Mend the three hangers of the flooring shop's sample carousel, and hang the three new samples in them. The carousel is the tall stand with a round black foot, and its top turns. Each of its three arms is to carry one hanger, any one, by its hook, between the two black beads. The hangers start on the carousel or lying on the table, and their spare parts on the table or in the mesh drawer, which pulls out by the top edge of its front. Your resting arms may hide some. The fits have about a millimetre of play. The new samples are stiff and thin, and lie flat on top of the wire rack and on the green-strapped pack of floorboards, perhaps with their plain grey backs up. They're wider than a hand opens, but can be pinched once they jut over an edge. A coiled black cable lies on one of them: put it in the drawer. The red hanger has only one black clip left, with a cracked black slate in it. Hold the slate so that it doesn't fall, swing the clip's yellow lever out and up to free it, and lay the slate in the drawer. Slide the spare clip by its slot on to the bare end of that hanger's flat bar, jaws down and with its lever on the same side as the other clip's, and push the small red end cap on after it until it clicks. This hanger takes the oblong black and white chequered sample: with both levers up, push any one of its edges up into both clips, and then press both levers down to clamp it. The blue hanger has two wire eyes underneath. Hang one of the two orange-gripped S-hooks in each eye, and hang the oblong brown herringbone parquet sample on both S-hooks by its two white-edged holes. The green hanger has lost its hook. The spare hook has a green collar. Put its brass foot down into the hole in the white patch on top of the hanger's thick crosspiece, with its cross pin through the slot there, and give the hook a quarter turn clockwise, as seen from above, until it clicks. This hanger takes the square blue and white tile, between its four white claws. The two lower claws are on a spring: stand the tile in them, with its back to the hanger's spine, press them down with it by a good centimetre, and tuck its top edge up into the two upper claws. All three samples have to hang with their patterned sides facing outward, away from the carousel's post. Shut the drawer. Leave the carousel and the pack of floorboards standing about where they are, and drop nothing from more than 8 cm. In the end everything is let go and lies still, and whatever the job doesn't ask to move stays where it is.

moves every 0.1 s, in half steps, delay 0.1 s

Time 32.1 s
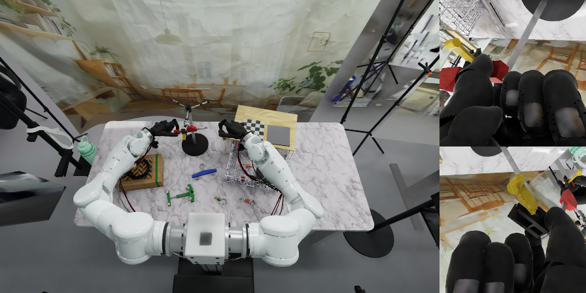C558 R500744426402520503498505400016e586740321 L446757432585553494508500600015e382718324

R454466517487512523490
R462484508493506513490
R473496502
R482504502
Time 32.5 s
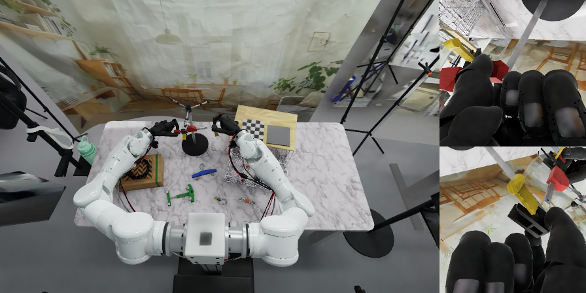C558 R493740428401510507492499400016e580743323 L446757432585553494508500600015e382718324

R485504502
R485504502
R483504503
R485504502
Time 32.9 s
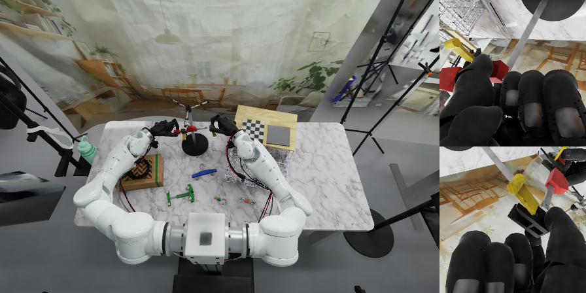C558 R491741429401510507492499400016e578743324 L446757432585553494508500600015e382718324

R492500500
hold
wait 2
R493500502499500501490
R489502500
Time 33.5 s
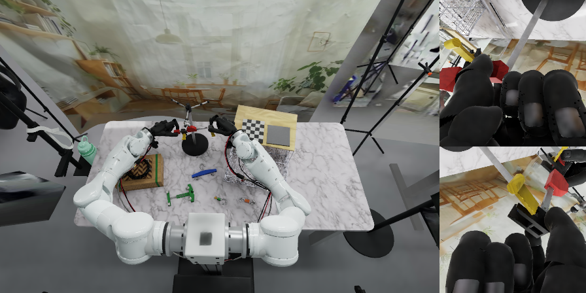C558 R489741429401510508492498400016e577744324 L446757432585553494508500600015e382718324

R487502502
R487502502499500501490
R487504502
R489506500
